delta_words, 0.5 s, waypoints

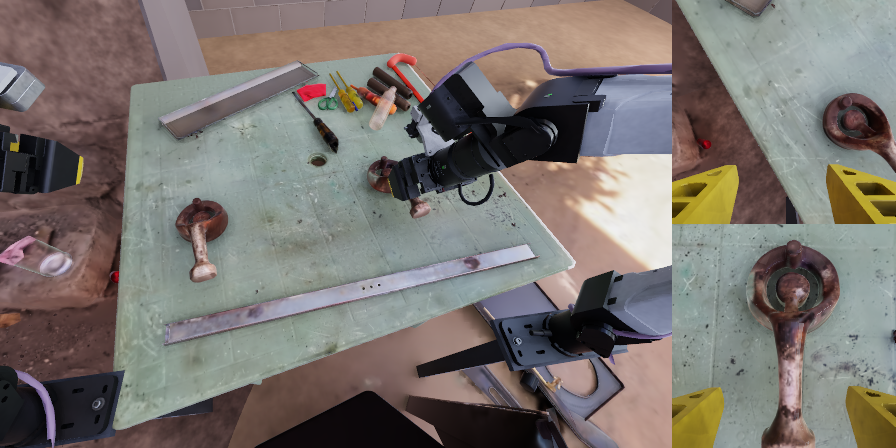R 170 383 340, -19 87 46, 93 1 37, 69. L -352 286 259, 12 81 58, 98 0 -21, 50. Camera 481, 5 85 53, 100 -6 0

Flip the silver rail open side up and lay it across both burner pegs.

R left 20 up 21 near 74 ccw 36 tipright 1 open 1 L right 0 close 1
